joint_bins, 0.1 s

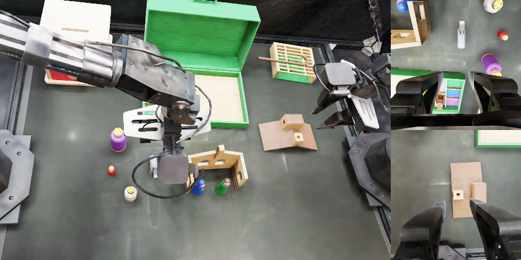R joints -20 -31 46 8 55 -24, 67 -221 151, 0 34 -94, 100 1 0, 32. L joints 0 5 19 12 68 83, 48 115 110, 17 0 -99, -6 100 -1, 38. Camera -260 191 700, 46 -21 -86, -10 -98 19

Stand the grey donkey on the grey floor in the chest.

128 128 128 128 128 128 152 124 127 129 128 128 122 182
